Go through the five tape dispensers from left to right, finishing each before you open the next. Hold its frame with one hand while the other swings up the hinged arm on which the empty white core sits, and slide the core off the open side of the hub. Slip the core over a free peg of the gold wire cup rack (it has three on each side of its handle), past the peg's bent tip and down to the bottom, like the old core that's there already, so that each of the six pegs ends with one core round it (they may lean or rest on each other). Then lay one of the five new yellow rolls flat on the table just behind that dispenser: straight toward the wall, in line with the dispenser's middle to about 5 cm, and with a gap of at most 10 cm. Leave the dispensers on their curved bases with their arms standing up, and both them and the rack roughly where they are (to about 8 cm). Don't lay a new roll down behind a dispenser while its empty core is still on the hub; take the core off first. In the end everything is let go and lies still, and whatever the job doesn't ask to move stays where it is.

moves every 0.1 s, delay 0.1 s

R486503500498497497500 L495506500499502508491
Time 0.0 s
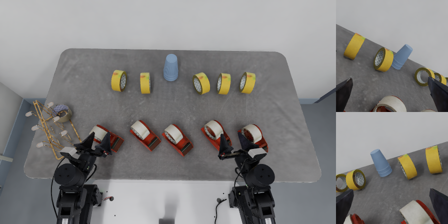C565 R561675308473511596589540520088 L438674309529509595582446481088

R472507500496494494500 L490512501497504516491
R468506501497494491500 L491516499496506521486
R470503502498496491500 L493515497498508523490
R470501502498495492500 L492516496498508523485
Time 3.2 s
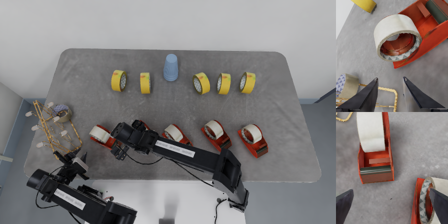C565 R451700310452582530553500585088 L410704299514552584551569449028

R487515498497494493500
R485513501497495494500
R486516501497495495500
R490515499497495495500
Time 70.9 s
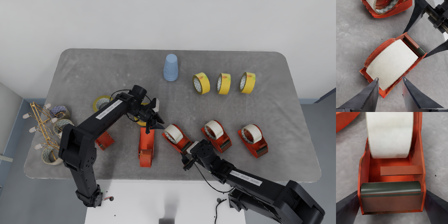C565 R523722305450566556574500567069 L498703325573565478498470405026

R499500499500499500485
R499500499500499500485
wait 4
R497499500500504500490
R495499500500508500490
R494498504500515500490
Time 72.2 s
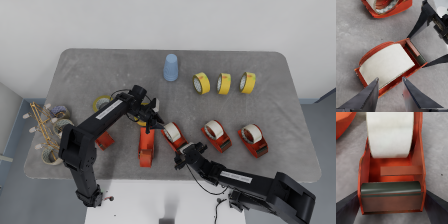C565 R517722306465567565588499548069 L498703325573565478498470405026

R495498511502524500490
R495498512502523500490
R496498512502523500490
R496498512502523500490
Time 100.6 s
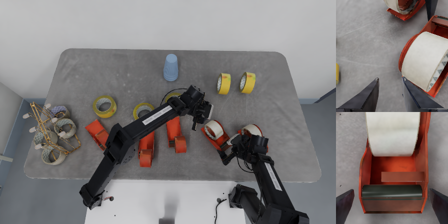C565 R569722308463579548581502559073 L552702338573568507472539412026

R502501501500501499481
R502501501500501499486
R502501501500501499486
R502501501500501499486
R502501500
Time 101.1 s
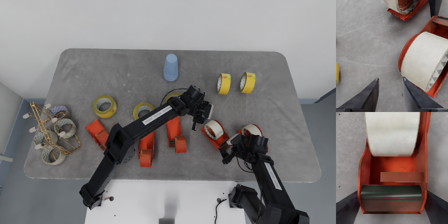C565 R569722309463579549581502559069 L552702338573568507472539412026

hold
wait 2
R500500498499504499490
R499499496499509499490
R497499494499515500490
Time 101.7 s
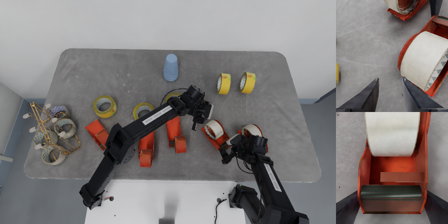C565 R569722308466579550584501555069 L552702338573568507472539412026

R495500493500519500490
R495500493500521501490
R496500493499522501490
R496500494499523501490
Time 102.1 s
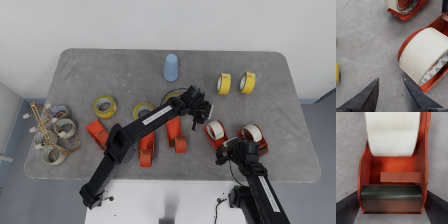C565 R566722305479579557594500535069 L552702338573568507472539412026

R496500495499524501490
R496501496499524501490
R497501497499524501490
R497500498500524500490
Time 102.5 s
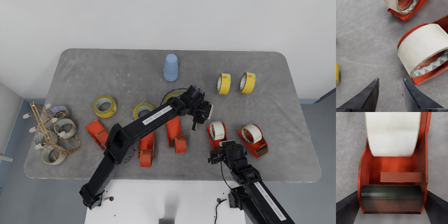C565 R563722304495580560600500509069 L552702338573568507472539412026

R498499498500524500490
R498499499500524500490
R498499500500523500490
R500500500501519500490
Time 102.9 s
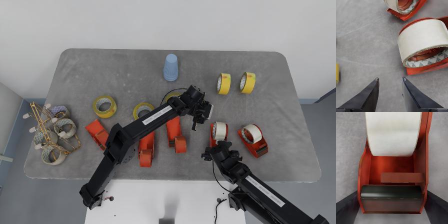C565 R560722303512580559598499482069 L552702338573568507472539412026

R501501501501515499490
R502500501501509499490
R502500499500504499490
R502499499500502499519
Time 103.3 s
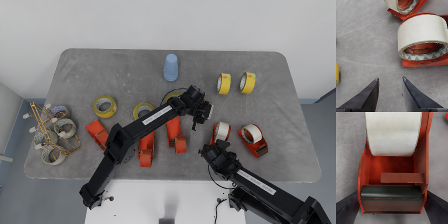C565 R560722304519579558595500470069 L552702338573568507472539412026

R503499499500501499519
R502499500500500499513
hold
hold
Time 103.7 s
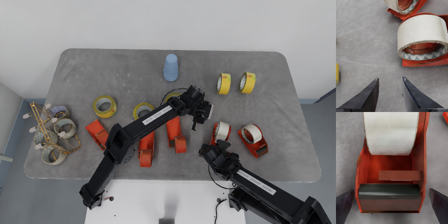C565 R560722304520579558595499469086 L552702338573568507472539412026

hold
hold
R500499500505500498500
R500499500510500497500
R500500500514501496500
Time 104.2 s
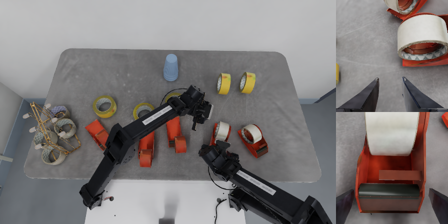C565 R561722303521575562595497470086 L552702338573568507472539412026

R500499501516501496500
R500499501517501496500
R500499501517501497500
R500498501517501497500
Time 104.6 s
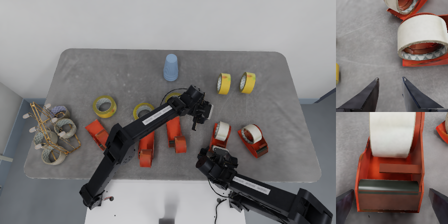C565 R561723303526560576595496470086 L552702338573568507472539412026

R500498501518501497500
R500498501517501498500 L504504496
R500497501514501499500 L507507494
R499498500512501499500 L509508493
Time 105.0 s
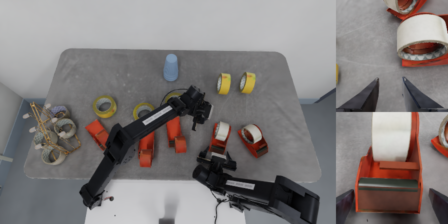C565 R561722304529542586595497470086 L552702337573568507472539412026

R500499500507501500500 L506506496
R501499500505501501500 L504508498
R501500499505500500500 L504509498
R501501498505500499500 L505510496
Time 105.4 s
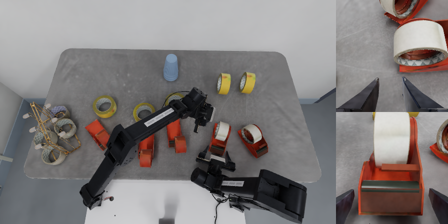C565 R560722304530534589595498469086 L554703336574567507472540413026

R501500499505500499500 L506511495
R501500499505500499500 L505510497
R501500499504500499500 L504508498
R501500499502500500468 L502506499
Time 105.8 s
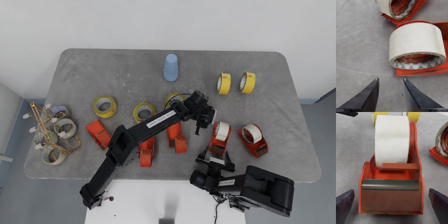C565 R560721304530528591595498469086 L556705334574567507472540413026

R502501499501500500468 L501506500
R502501499500500500481 L501506501
R502501499500500500486 L501505501
R501501499499500500486 L501505500
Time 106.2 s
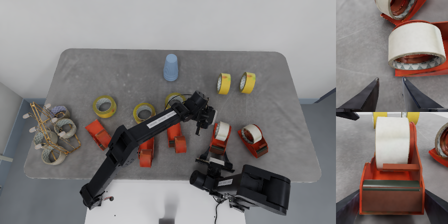C565 R560721304530527591595499469069 L556706334573567507472540413026

R501501499500500500486 L500504501
L501503500
L500502500
hold
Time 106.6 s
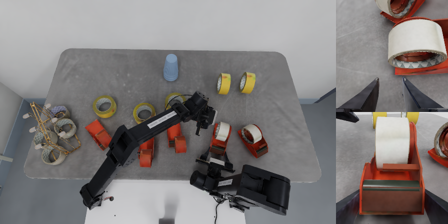C565 R560721304530527591595498469069 L556706334573568507472540413026

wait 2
L507504501500501500500
L515508501
L518515500
L517518499
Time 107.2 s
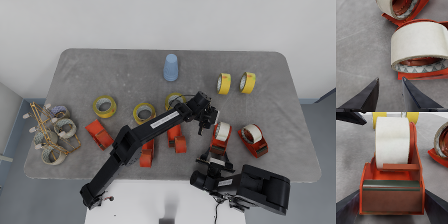C565 R560721304530527591595498469069 L561709335574567507471540413026

L514516501
L511513501
L508508501
L505506500
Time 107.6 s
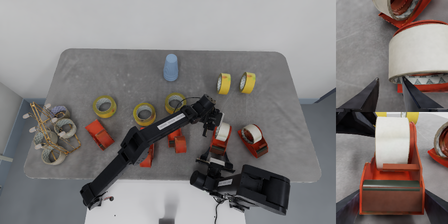C565 R561721304530527591595498469069 L566714335573568507471540413026

L502504500
L500502500
L499501500500501501474
L499501500500501501474
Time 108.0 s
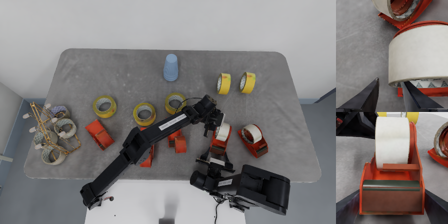C565 R561721304530527591595498469069 L567715335573568507471540413013

L499502499500501501488
L499503500500500501495
L499502500500500501495
L499502500500500501495
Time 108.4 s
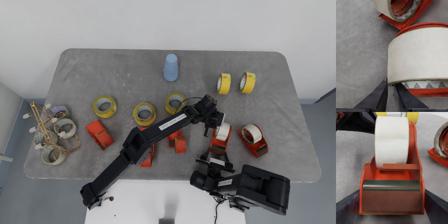C565 R561721304530527591595498469069 L567714335573568507471540413006

L498494497499500501495
L497486494497500502495
L494477488495500502495
L494470482494501501495
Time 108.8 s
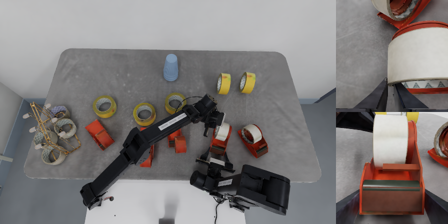C565 R560721303530527591595498469069 L565712334571570506470537412006

L494468473493501500495
L494470467493502500495
L493477462492502500495
L491484460491502500495
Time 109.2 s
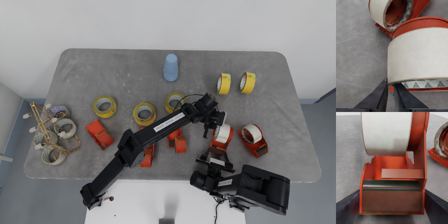C565 R560721303530527591595498469069 L562702326570572503471532410006

L491491460491502501495
L491497461492502501495
L493502468493502501495
L494504474494501502495
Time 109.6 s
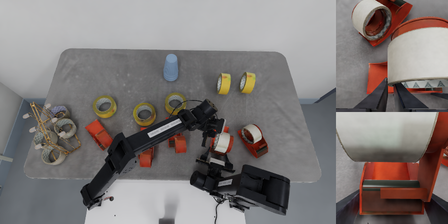C565 R561722303530528591595499469069 L559699314570572496469525408006

L488504489497500502495
L482503499
L475501509
L470499514
